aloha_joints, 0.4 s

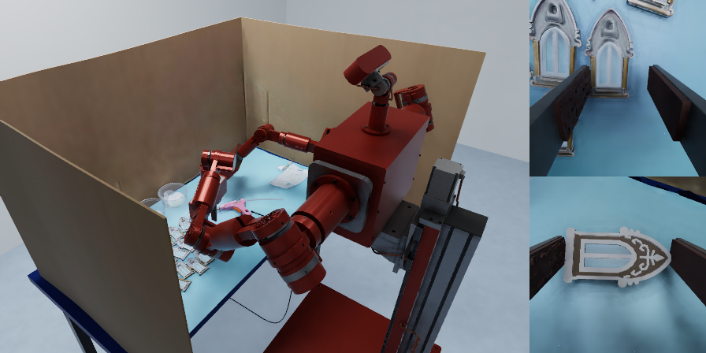R joints 154 -97 -105 -31 22 55 -15, 672 -105 30, 59 32 -75, 45 -89 -2, 79. L joints -137 -99 150 -73 -32 96 -72, 488 113 43, 14 -9 -99, 17 -98 11, 44. Camera -256 804 924, 49 -67 -56, -81 -59 0
[-2.388, -1.733, 2.623, -1.269, -0.551, 1.670, -1.264, 0.46, 2.686, -1.701, -1.834, -0.550, 0.380, 0.956, -0.264, 0.84]

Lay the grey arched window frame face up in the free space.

[-2.370, -1.751, 2.637, -1.263, -0.502, 1.687, -1.251, 0.45, 2.683, -1.703, -1.841, -0.534, 0.375, 0.931, -0.268, 0.72]
